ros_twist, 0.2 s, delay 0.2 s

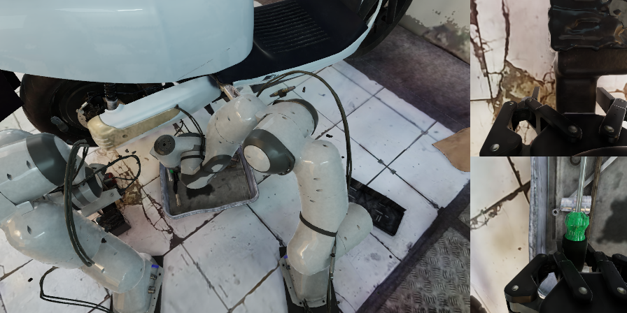R 406 158 40, 27 2 -96, -95 -16 -27, 37. L 257 433 23, -10 -9 -99, -50 87 -3, 89. Camera -180 -39 1113, 51 -3 -86, -7 -100 0

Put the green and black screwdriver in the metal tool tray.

right_twist: {linear: {x: 0.000, y: 0.000, z: 0.000}, angular: {x: 0.01, y: 0.00, z: 0.00}}
right_gripper: {position: 0.047}
left_twist: {linear: {x: 0.003, y: -0.006, z: -0.002}, angular: {x: 0.00, y: 0.00, z: -0.02}}
left_gripper: {position: 0.045}
